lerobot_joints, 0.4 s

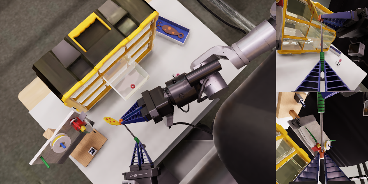R joints -33 -47 83 -100 -46 -23 117, 250 70 263, 27 94 -23, -68 35 64, 13. L joints 21 29 -46 -72 12 -57 74, 168 89 178, 81 -59 -3, -53 -75 40, 10. Camera 178 82 1016, 14 -14 -98, -71 -71 0
{"right_j1.pos": -32.8, "right_j2.pos": -47.1, "right_j3.pos": 83.4, "right_j4.pos": -99.7, "right_j5.pos": -46.1, "right_j6.pos": -23.1, "right_j7.pos": 117.2, "right_grip.pos": 12, "left_j1.pos": 21.5, "left_j2.pos": 29.0, "left_j3.pos": -45.6, "left_j4.pos": -72.4, "left_j5.pos": 11.5, "left_j6.pos": -56.9, "left_j7.pos": 74.0, "left_grip.pos": 10}

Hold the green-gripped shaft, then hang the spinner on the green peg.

{"right_j1.pos": -32.2, "right_j2.pos": -46.5, "right_j3.pos": 83.8, "right_j4.pos": -98.8, "right_j5.pos": -45.7, "right_j6.pos": -23.7, "right_j7.pos": 116.9, "right_grip.pos": 0, "left_j1.pos": 21.5, "left_j2.pos": 29.0, "left_j3.pos": -45.6, "left_j4.pos": -72.4, "left_j5.pos": 11.6, "left_j6.pos": -56.9, "left_j7.pos": 74.0, "left_grip.pos": 0}
